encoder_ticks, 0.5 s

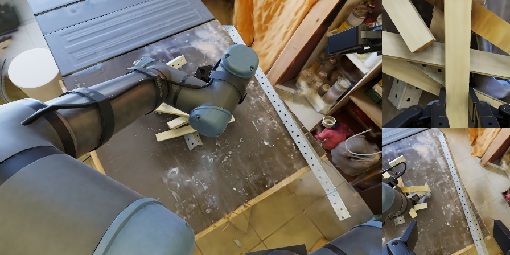R joints -73 -53 -112 -77 82 15, 369 -347 439, 49 -1 -87, -2 -100 -1, 88. L joints -125 -120 -98 -51 96 -70, 457 -167 46, 8 6 -100, 58 -82 -1, 27. Camera 91 -13 779, 43 -11 -90, -13 -99 6
1214,1442,777,1174,2979,2221,88,628,683,934,1473,3136,1248,27

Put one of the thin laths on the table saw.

1214,1442,777,1174,2979,2221,88,628,728,963,1399,3136,1248,0
